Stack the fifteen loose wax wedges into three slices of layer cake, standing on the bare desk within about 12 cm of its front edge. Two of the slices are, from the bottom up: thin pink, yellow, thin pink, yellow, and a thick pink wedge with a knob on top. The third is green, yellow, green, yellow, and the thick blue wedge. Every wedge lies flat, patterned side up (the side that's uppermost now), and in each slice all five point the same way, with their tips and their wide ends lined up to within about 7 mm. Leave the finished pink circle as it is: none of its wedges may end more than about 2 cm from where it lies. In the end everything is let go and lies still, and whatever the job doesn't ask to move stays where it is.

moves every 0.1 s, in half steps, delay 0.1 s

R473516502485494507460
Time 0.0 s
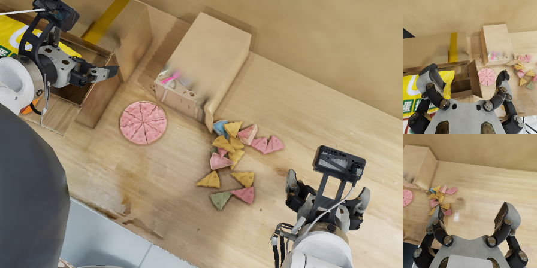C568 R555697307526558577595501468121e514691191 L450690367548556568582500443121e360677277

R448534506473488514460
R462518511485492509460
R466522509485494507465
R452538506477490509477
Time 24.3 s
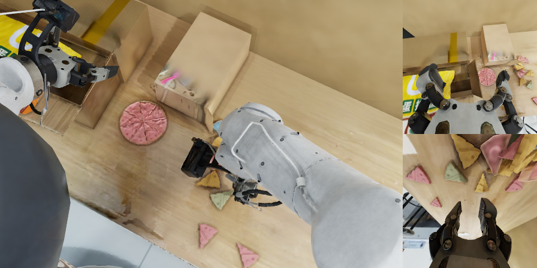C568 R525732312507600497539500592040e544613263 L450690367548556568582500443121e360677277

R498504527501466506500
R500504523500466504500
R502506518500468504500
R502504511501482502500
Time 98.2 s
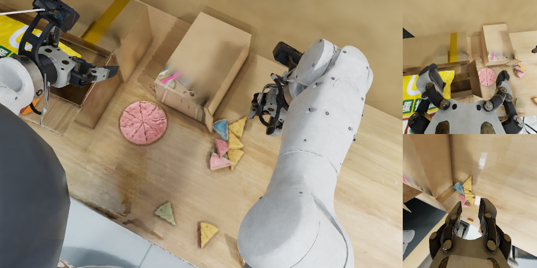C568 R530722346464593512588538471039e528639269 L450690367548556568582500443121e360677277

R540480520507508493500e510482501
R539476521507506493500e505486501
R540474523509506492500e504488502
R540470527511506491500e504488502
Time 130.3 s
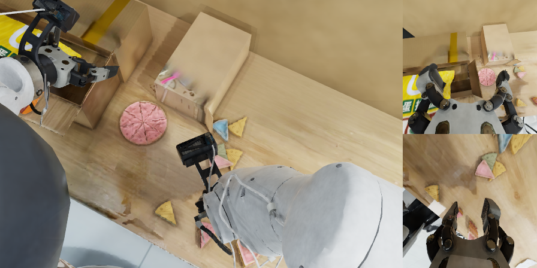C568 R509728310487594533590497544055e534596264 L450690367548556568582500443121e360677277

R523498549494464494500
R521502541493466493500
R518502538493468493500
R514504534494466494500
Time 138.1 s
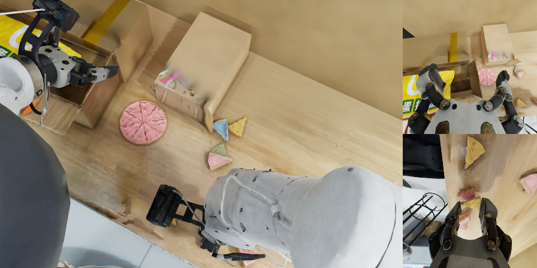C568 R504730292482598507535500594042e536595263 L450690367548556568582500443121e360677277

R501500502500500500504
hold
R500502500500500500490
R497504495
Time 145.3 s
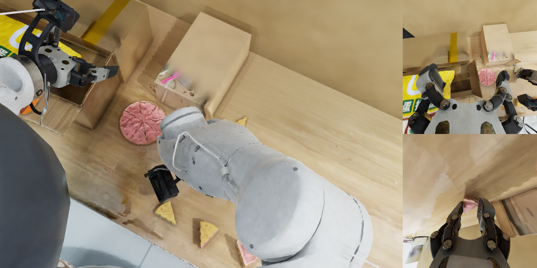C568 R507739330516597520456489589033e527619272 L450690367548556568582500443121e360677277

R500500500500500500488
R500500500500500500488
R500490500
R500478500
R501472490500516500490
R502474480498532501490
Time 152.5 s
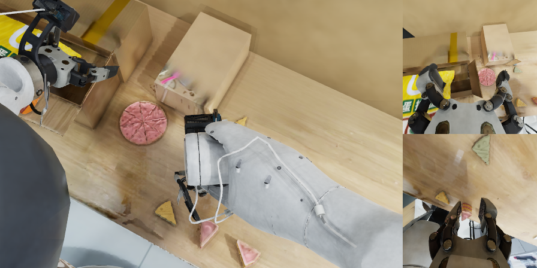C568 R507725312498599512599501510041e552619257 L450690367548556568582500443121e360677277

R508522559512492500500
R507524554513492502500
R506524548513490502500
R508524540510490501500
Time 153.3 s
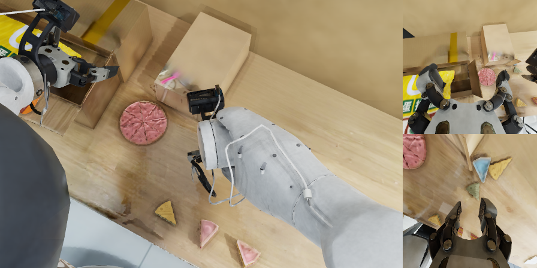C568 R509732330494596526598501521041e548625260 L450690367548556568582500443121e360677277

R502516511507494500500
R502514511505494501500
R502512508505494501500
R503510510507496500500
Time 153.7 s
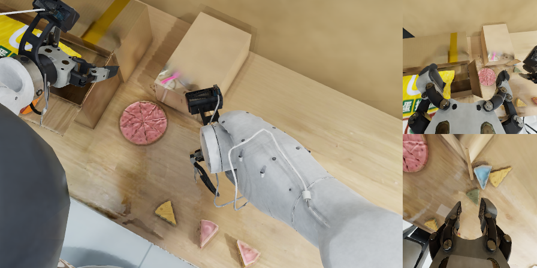C568 R509734333491595531597500526041e548627260 L450690367548556568582500443121e360677277

R502512508505496501500
R503510505503496501500
R504506502
hold
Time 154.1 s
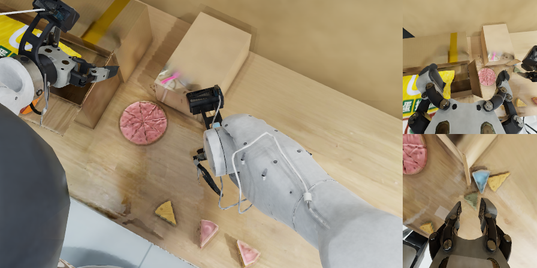C568 R510736335490594534596500528041e548628260 L450690367548556568582500443121e360677277

hold
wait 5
R498506501
R497512502
R497512502
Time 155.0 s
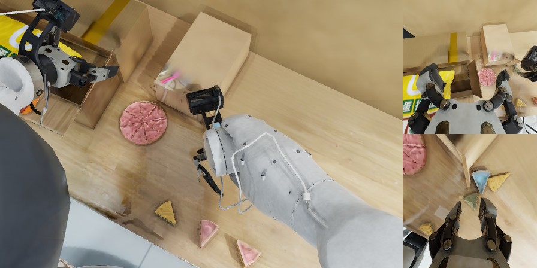C568 R509737335490594534596500528041e548629260 L450690367548556568582500443121e360677277

R498512504
R499512505
R498510504
R499510503
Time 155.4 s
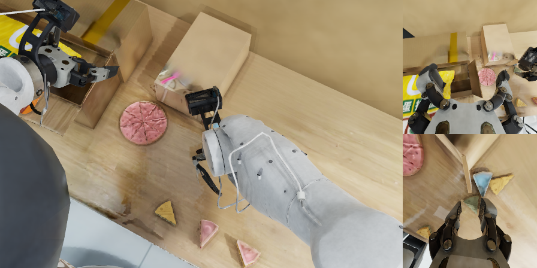C568 R509739336490594534596500529041e546631261 L450690367548556568582500443121e360677277

R499510503
R501506502500502500479
R501502502501502502479
R501500502501500502487
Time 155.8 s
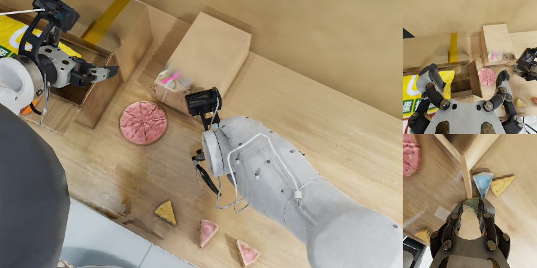C568 R509740336490593534596500528031e545632261 L450690367548556568582500443121e360677277

R502500499500500500492
R502500499500500500492
R502500499500500500492
R502482499
R500462500
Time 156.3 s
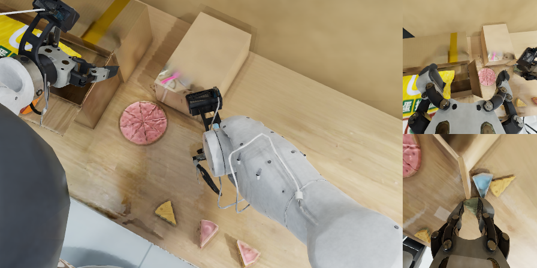C568 R509740336490593534596500528029e546632261 L450690367548556568582500443121e360677277

R490456487
R480462475
R471474459
R471476459
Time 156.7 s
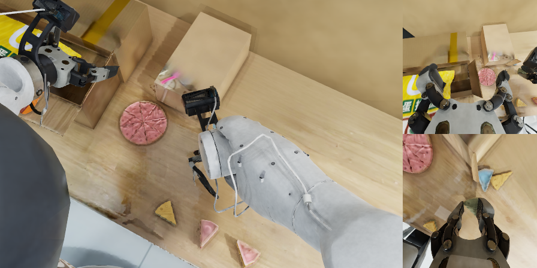C568 R507734333490593534596500528029e549627259 L450690367548556568582500443121e360677277

R467480454
R467482454
R466486453
R467486454
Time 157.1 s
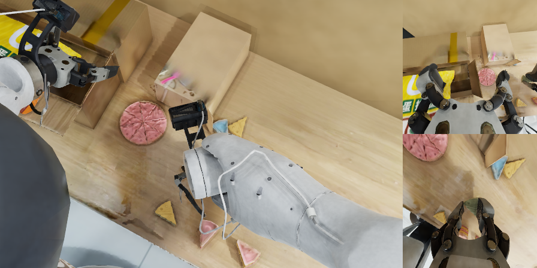C568 R501730324490593535596500528029e552624257 L450690367548556568582500443121e360677277

R467488454
R467490457
R467492454
R467494454498498501490
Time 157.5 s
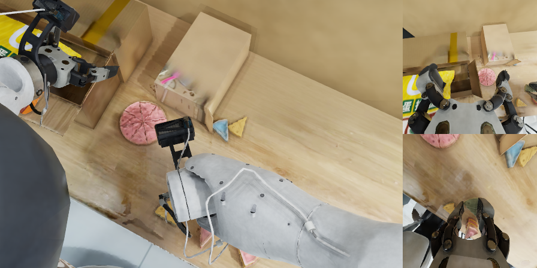C568 R495729315490593535596499528029e553624256 L450690367548556568582500443121e360677277

R477496470
R480500475
R482500474
R479502469
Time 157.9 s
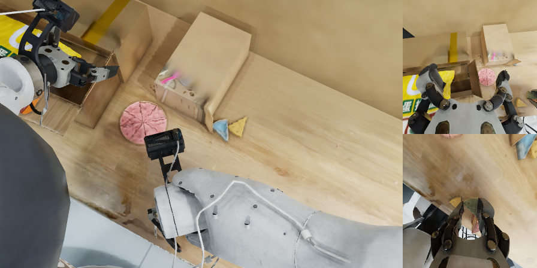C568 R491728309490593534596499529029e554624255 L450690367548556568582500443121e360677277

R485500479
R489504486501498502490
R493508488
R494512487
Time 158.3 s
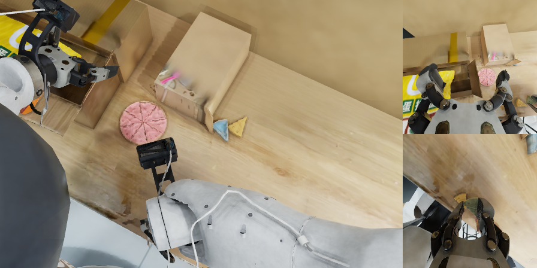C568 R488729305489593535596500530029e554626255 L450690367548556568582500443121e360677277

R494512487
R493512488e493500507
R493510488e491498508
R495506491
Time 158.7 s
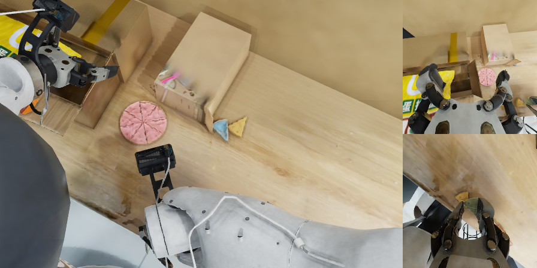C568 R487732303489593535596500530029e553627256 L450690367548556568582500443121e360677277

R498502497
R498500497
hold
hold
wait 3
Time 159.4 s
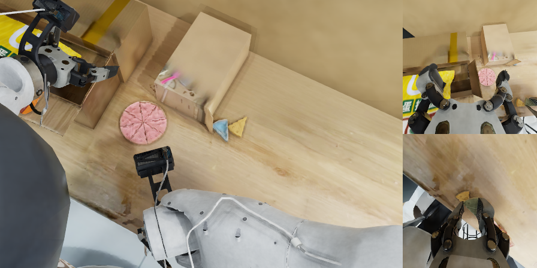C568 R487732303489593535595500530029e552627256 L450690367548556568582500443121e360677277

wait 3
R496502500
R489502502
R485504502
R484502505
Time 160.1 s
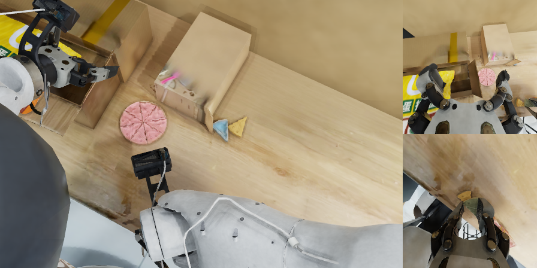C568 R485732302489593534595500530029e552627257 L450690367548556568582500443121e360677277

R486502504
R490502503
R491504505e487494513
R489504505e483494515
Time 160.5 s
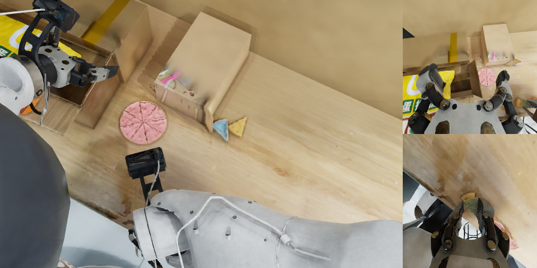C568 R483733303489593534595501530029e550628258 L450690367548556568582500443121e360677277

R490504506
R494504506
R498508504
R499512503
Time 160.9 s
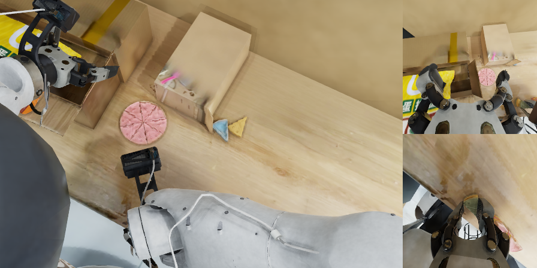C568 R481734303489593534595500530029e548628260 L450690367548556568582500443121e360677277

R501510502
R501508502e491494508
R501508502e489492509
R505506504
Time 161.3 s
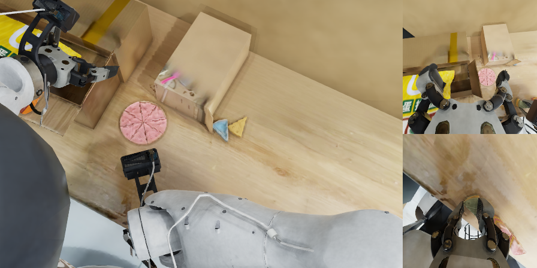C568 R480736303489593534595501530029e547628261 L450690367548556568582500443121e360677277

R503502505
R502500503
hold
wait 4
R501500502500500500514
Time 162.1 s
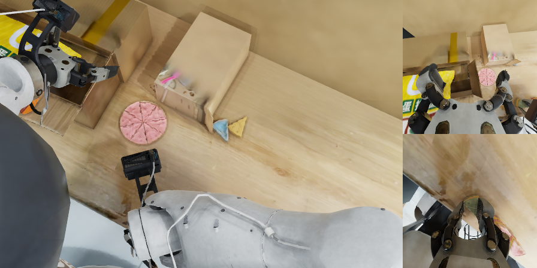C568 R481736303489593534595500530029e546628261 L450690367548556568582500443121e360677277

R501498502499500498512
R501500502499500498509
hold
hold
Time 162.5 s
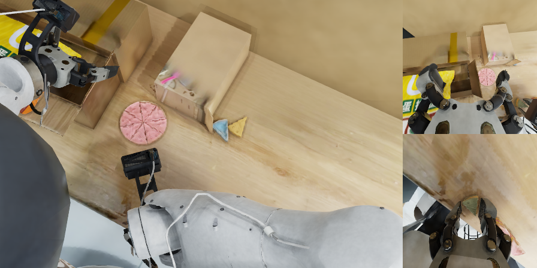C568 R481736303489593534595500530040e546627262 L450690367548556568582500443121e360677277

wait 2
R501488497
R501474495
R519470519500494500515
R537474541500488500515
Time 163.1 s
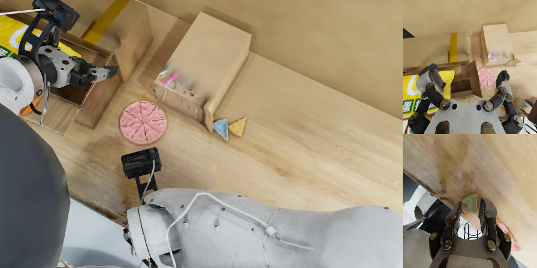C568 R481733303489594533595500531043e547625261 L450690367548556568582500443121e360677277

R546478549503490498510
R547486551502492496500
R549492554501490497500
R549492554501492497500
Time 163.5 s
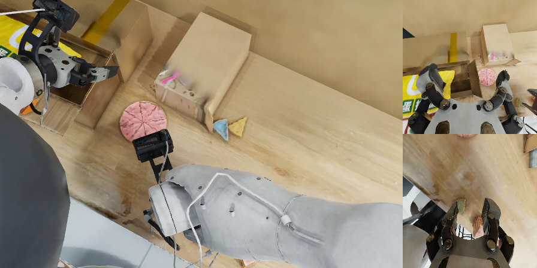C568 R489730312486594532592501539055e548619261 L450690367548556568582500443121e360677277

R549494554501492497500
R550496556501488497500
R549498554502490496500
R549500554502490496500
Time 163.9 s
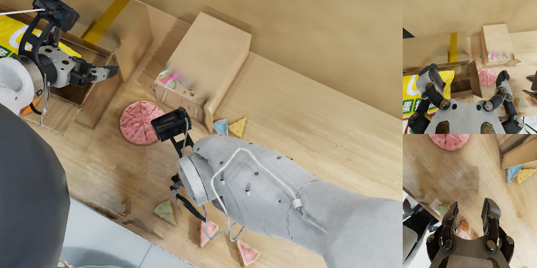C568 R498729322484594531589500546055e547616261 L450690367548556568582500443121e360677277

R549502554501486497500
R546502549500488496500
R546504549500488496500
R546508552501484497500
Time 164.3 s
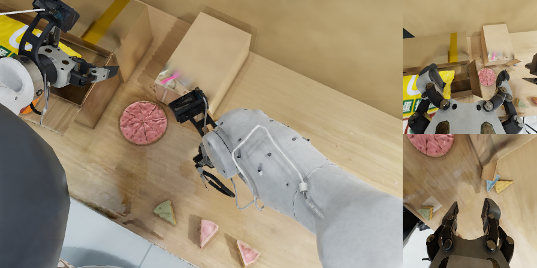C568 R507729332483594529584498555055e545617262 L450690367548556568582500443121e360677277

R546508549501488497500
R543510544500486496500
R537510541500482496500
R535510537501484497500
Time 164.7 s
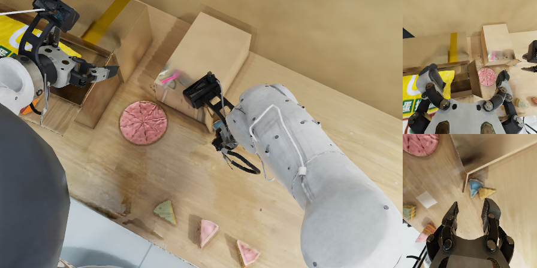C568 R515730342481594527576497564055e542621265 L450690367548556568582500443121e360677277

R529510529501488497500
R517508516
R509510511499492498500
R508514509500488500500
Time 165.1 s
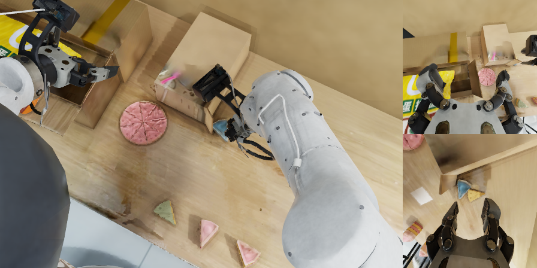C568 R520731347480595525571496570055e538626267 L450690367548556568582500443121e360677277

R512516512502490499500
R510516508501492497500
R507512507499494498500
R507512507499492498500
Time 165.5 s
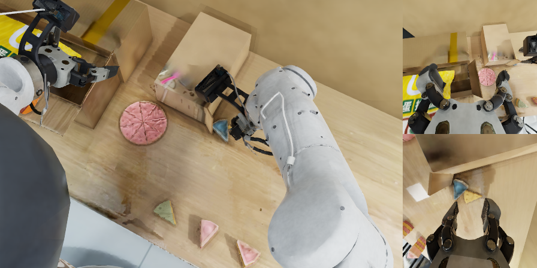C568 R521734349479595524566495575055e535630268 L450690367548556568582500443121e360677277

R508512509501492497500
R506512506
R503506501
R502504499
